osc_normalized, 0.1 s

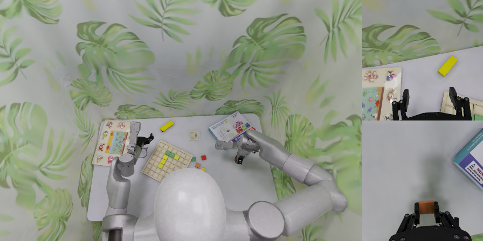R 336 -297 67, 1 0 -100, 96 -28 1, 24. L 463 202 174, 79 -16 -59, -18 -98 3, 71. Camera 6 23 1216, 45 -2 -89, -6 -100 -1

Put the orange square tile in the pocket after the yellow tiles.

[-0.006, 0.146, -0.003, -0.003, -0.002, 0.107, 0.50, 0.000, 0.000, 0.000, 0.000, 0.000, 0.000, -1.00]
